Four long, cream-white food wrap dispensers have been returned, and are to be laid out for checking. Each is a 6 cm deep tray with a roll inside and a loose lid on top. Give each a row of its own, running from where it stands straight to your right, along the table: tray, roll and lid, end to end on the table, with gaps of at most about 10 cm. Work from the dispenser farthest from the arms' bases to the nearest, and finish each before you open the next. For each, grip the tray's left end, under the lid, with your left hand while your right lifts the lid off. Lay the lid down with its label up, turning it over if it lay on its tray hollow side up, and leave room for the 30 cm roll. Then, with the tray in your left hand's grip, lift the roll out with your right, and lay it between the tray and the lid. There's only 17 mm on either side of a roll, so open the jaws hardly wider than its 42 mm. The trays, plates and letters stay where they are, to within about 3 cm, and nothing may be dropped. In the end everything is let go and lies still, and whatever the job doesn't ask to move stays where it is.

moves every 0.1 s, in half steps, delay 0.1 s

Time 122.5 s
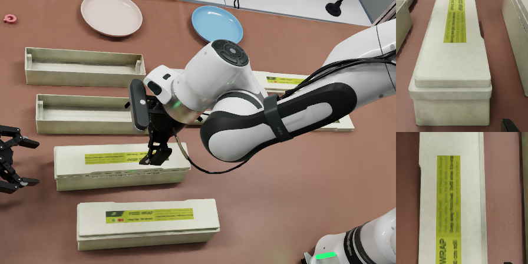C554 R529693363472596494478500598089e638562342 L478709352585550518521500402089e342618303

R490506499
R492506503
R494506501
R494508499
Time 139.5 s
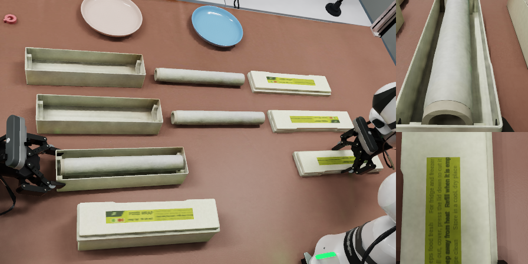C554 R697722396471596494480500598080e690558349 L491716354585550518521500402081e351629319

hold
R500496500500500500514
R500496500500500500510
R500496500500500500510
R500496500500500500508
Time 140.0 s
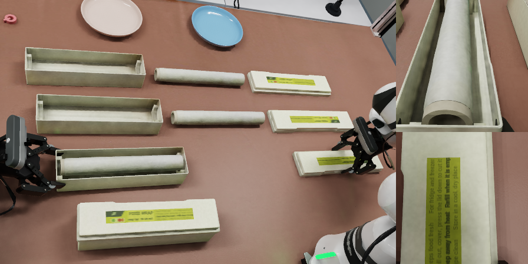C554 R697722396471596494480500598089e690558349 L491716354585550518521500402081e351629319

R500472500
R500450500
R496422500
R492398498
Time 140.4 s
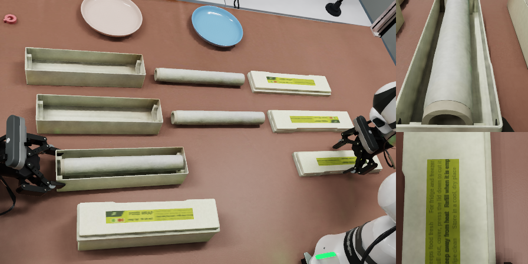C554 R697721397472596494480501598089e688557347 L491716354585550518521500402081e351629319

R480388491
R468386482
R446402474
R427418473
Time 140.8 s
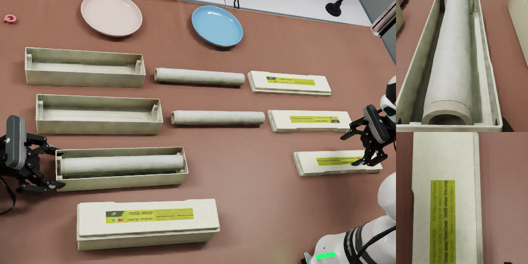C554 R695706397471595494480500598089e679552335 L491716354585550518521500402081e351629319

R409442472501500497500
R397460474
R391474476503500498500
R389482477
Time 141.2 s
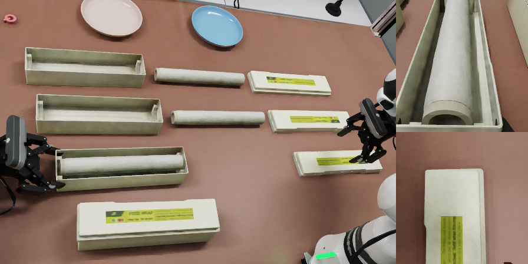C554 R685700394474596492480502598089e671549325 L491716354585550518521500402081e351629319

R391484480
R395486483507502500500
R397488486507502500500
R397488486507502500500
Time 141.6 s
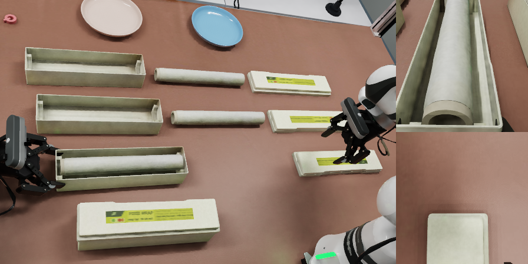C554 R669700390475596491479503598089e665549318 L491716354585550518521500402081e351629319

R396488484507502500500
R394486485507502500500
R394486485507502500500
R396486487507502500500
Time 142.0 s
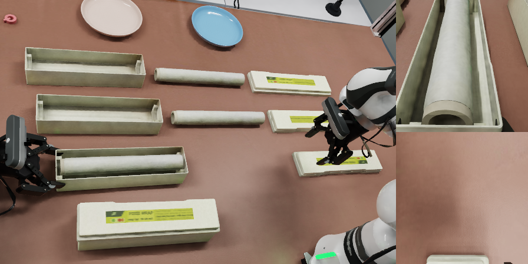C554 R653700387477597492479503598089e661549313 L491716354585550518521500402081e351629319

R396486487506502501500
R396488484507500503500
R394488485507500503500
R394488485507502503500
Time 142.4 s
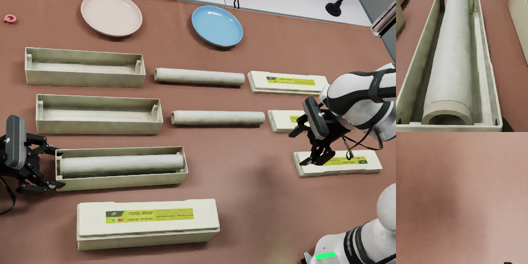C554 R641700384478597492478503598089e659550310 L491716354585550519521500402081e351629319

R392488485507502503500
R388486487505502504500
R385486489
R380486489503502505500
